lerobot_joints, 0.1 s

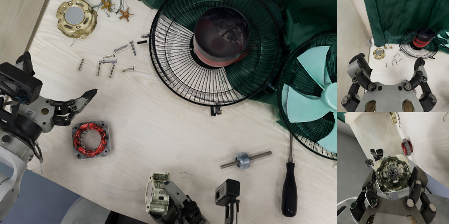R joints -107 -49 49 -108 34 -16 20, 202 8 102, 48 87 -9, -40 13 -91, 94. L joints 127 -78 -92 -135 80 -2 -14, 354 242 214, 95 -14 -27, -15 -99 -2, 120. Camera 236 4 926, 15 5 -99, 32 -95 0
{"right_j1.pos": -107.3, "right_j2.pos": -49.1, "right_j3.pos": 49.3, "right_j4.pos": -107.7, "right_j5.pos": 33.7, "right_j6.pos": -15.8, "right_j7.pos": 19.6, "right_grip.pos": 78, "left_j1.pos": 127.2, "left_j2.pos": -77.8, "left_j3.pos": -92.2, "left_j4.pos": -135.1, "left_j5.pos": 79.9, "left_j6.pos": -2.4, "left_j7.pos": -14.3, "left_grip.pos": 100}

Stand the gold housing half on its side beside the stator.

{"right_j1.pos": -110.2, "right_j2.pos": -49.5, "right_j3.pos": 52.3, "right_j4.pos": -115.3, "right_j5.pos": 41.4, "right_j6.pos": -0.5, "right_j7.pos": 14.9, "right_grip.pos": 45, "left_j1.pos": 127.2, "left_j2.pos": -77.8, "left_j3.pos": -92.2, "left_j4.pos": -135.1, "left_j5.pos": 79.9, "left_j6.pos": -2.4, "left_j7.pos": -14.3, "left_grip.pos": 100}
